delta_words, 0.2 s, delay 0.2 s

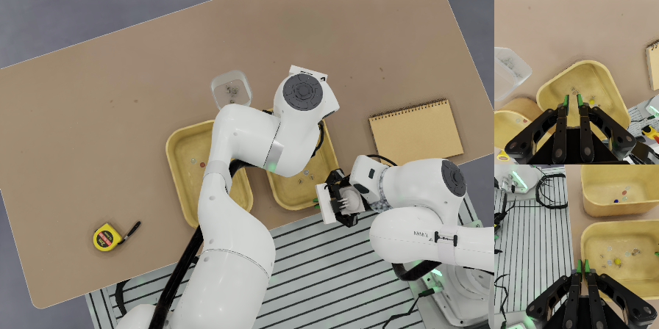R 163 1186 70, -58 81 -8, -28 -11 95, 5. L 88 1184 234, 0 100 0, 95 0 -31, 16. Camera 1251, 0 99 13, 100 0 0

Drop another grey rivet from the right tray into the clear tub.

R right 0 tipaway 0 close 5 L right 1 down 9 away 1 tipaway 0
